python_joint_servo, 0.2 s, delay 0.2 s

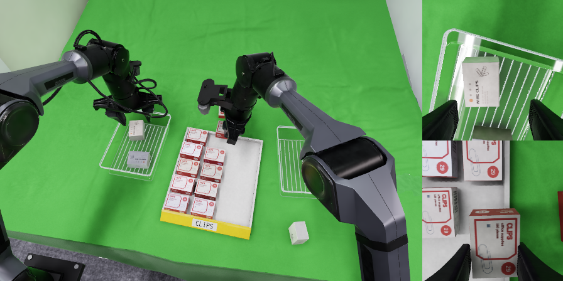R joints 31 137 -117 7 68 -59, 422 -25 80, 1 18 -98, 100 -5 0, 37. L joints -9 122 -89 0 59 -25, 420 225 75, 4 0 -100, 23 -97 1, 58. Camera 12 -38 689, 51 8 -85, 15 -99 0
right.servo_j([0.547, 2.388, -2.037, 0.130, 1.179, -1.032])
right.gripper.move(0.037)
left.servo_j([-0.162, 2.132, -1.557, -0.008, 1.029, -0.441])
left.gripper.move(0.058)

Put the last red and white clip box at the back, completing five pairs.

right.servo_j([0.580, 2.414, -2.068, 0.128, 1.189, -0.989])
right.gripper.move(0.026)
left.servo_j([-0.142, 2.129, -1.547, -0.032, 1.053, -0.417])
